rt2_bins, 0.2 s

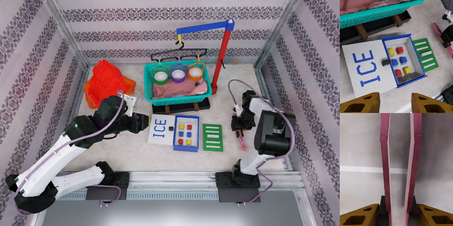R 252 -350 39, -6 0 -100, 5 -100 0, 29. L 176 107 305, 49 -58 -65, -40 -81 42, 26. Camera -164 -4 945, 50 2 -87, 0 -100 -2

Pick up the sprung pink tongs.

0 139 126 135 126 119 155 255 128 128 128 128 128 128 185
